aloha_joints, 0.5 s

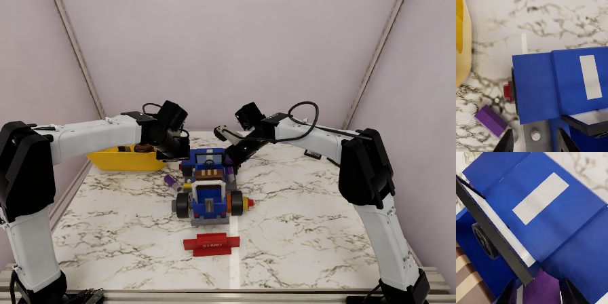R joints 39 131 116 -41 -17 -6, 419 -4 112, 25 56 -79, 79 -59 -17, 37. L joints -35 109 89 -38 -7 -31, 415 152 133, 52 -17 -84, -5 -98 17, 39. Camera -161 -1 647, 76 0 -65, 0 -100 1
[-0.605, 1.896, 1.554, -0.669, -0.129, -0.548, 0.42, 0.685, 2.279, 2.017, -0.714, -0.289, -0.111, 0.39]

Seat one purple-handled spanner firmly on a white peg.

[-0.605, 1.896, 1.554, -0.669, -0.130, -0.548, 0.42, 0.680, 2.249, 1.952, -0.654, -0.306, -0.133, 0.00]
